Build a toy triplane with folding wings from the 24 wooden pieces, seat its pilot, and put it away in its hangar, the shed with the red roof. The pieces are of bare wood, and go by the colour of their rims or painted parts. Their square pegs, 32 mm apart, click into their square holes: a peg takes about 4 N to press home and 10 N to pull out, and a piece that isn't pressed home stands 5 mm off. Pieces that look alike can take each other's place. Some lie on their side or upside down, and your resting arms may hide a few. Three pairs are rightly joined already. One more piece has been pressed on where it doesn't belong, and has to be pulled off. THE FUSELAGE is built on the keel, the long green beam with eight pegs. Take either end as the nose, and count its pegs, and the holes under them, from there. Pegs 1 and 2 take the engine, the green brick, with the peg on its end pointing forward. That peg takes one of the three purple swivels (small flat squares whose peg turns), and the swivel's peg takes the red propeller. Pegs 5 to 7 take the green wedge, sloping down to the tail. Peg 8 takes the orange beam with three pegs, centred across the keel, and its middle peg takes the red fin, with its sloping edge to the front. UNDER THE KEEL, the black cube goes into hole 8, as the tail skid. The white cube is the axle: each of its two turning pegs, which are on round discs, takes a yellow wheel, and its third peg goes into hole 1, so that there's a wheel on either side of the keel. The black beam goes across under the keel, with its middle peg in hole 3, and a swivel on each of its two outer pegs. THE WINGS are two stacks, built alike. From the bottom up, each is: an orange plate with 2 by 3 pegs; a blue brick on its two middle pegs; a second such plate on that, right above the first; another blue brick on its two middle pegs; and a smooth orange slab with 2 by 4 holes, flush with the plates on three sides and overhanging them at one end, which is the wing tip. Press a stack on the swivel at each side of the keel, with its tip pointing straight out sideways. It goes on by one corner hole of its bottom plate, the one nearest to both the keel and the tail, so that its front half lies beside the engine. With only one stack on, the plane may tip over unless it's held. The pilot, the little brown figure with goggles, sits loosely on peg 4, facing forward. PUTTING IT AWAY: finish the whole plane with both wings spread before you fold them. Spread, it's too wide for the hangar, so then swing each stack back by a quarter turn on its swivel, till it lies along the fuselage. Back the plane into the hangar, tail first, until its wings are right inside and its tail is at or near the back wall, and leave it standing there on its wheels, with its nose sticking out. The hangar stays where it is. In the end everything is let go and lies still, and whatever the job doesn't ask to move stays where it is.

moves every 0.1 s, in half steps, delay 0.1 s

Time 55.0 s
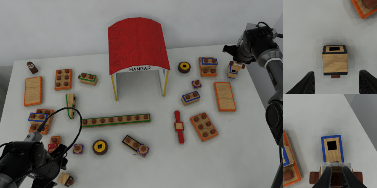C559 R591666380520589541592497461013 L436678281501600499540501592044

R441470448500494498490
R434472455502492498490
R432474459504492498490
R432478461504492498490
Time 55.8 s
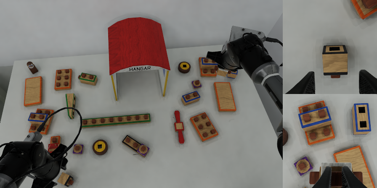C559 R569653365516586549595501468013 L436678281501600499540501592044

R425496464504490498490
R425500466504490498490
R425504464504490500490
R426508462504488500490
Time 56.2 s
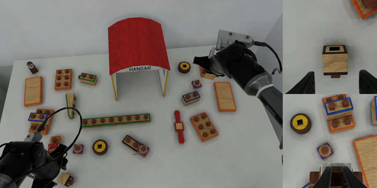C559 R556649358512584553596504473013 L436678281501600499540501592044

R428510460504488498490
R428514458502488498490
R428518456502488498490
R430520454502488498490
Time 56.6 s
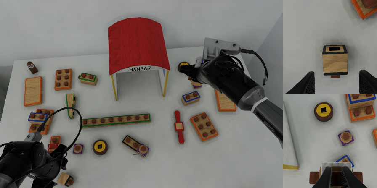C559 R543647350506582557598507480013 L436678281501600499540501592044

R435526451502488498490
R437528449500488496490
R439530449500488496490
R441534446500486496490
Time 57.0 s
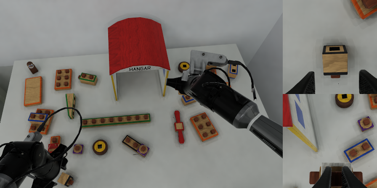C559 R532648341499580559599511487013 L436678281501600499540501592044

R444538442501486494490
R448540440501486494490
R452544439499486492490
R456548437499486492490
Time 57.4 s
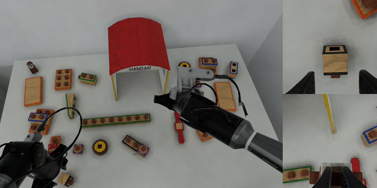C559 R522650330493580560599513495013 L436678281501600499540501592044

R461550436499486492490
R467552434499486490490
R473556433499486488490
R477558433499486488490
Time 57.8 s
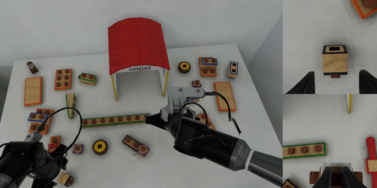C559 R515655318487579559599514503013 L436678281501600499540501592044

R485564434499486486490
R491566433500486484490
R495568435500486482490
R504574438500488480490
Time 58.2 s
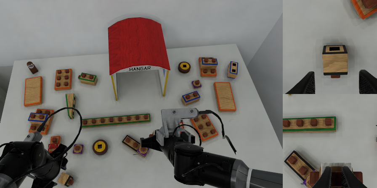C559 R512661306482580557598514511013 L436678281501600499540501592044

R512580443500488478490
R517580450500490478490
R520576464502494478490
R521572476503496476490
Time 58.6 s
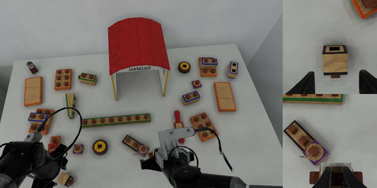C559 R511669295480581555598512518013 L436678281501600499540501592044

R524570486503498476490
R525566493505498474490
R526560497505498474490
R526552501504500476490
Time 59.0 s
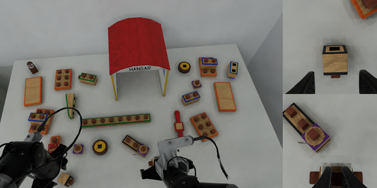C559 R511675291479582554597511520013 L436678281501600499540501592044

R526550505504500476490
R525548507506502479490
R525546509506502479490
R525544511506502479490
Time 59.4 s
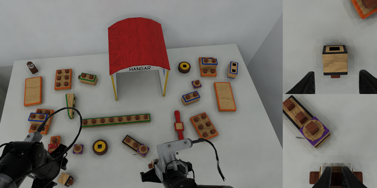C559 R511678290479582553597511521013 L436678281501600499540501592044

R527542511506502477490
R527542511506502477490
R529540511506502477490
R529536509506502477490
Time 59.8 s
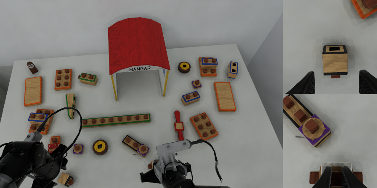C559 R510680290479582553597511521013 L436678281501600499540501592044

R529534509506502477490
R529532509506502477490
R531532511506502477490
R531532511506502477490
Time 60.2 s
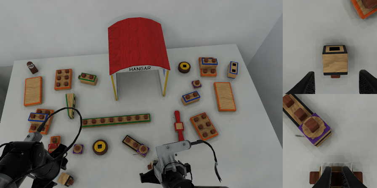C559 R510681290479582553597511522013 L436678281501600499540501592044

R529524511506504481490
R521514508503504486490
R514506505503502492490
R508502503
